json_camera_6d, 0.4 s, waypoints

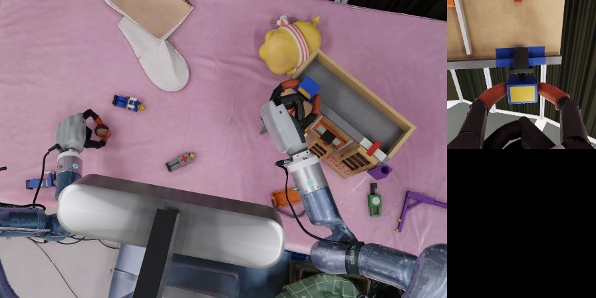R 166 -116 815, 64 -75 18, -77 -64 7, 35, tips 28 101 118, 23 131 140, 4 69 73, -14 77 67, -32 79 67. L -327 -48 1107, 47 -3 88, -36 -92 17, 33, tips -17 93 119, -3 123 150, 7 71 81, 25 77 72, 45 80 77. Camera 1111, 0 -18 -98
{"right": {"position": [0.166, -0.116, 0.815], "rotation": [-0.058, 0.184, 0.981, -0.766, -0.639, 0.075], "gripper": 0.035, "thumb": [0.028, 0.101, 0.118], "index": [0.023, 0.131, 0.140], "middle": [0.004, 0.069, 0.073], "ring": [-0.014, 0.077, 0.067], "little": [-0.032, 0.079, 0.067]}, "left": {"position": [-0.327, -0.048, 1.107], "rotation": [-0.802, 0.399, 0.444, -0.363, -0.917, 0.168], "gripper": 0.033, "thumb": [-0.017, 0.093, 0.119], "index": [-0.003, 0.123, 0.150], "middle": [0.007, 0.071, 0.081], "ring": [0.025, 0.077, 0.072], "little": [0.045, 0.080, 0.077]}}

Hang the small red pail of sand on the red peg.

{"right": {"position": [0.157, -0.105, 0.812], "rotation": [-0.065, 0.182, 0.981, -0.770, -0.635, 0.067], "gripper": 0.050, "thumb": [0.029, 0.098, 0.121], "index": [0.023, 0.133, 0.140], "middle": [0.004, 0.069, 0.073], "ring": [-0.014, 0.077, 0.067], "little": [-0.032, 0.079, 0.067]}, "left": {"position": [-0.314, -0.052, 1.063], "rotation": [-0.818, 0.363, 0.446, -0.314, -0.932, 0.183], "gripper": 0.000, "thumb": [-0.017, 0.093, 0.119], "index": [-0.003, 0.122, 0.149], "middle": [0.007, 0.071, 0.081], "ring": [0.025, 0.077, 0.072], "little": [0.045, 0.080, 0.077]}}
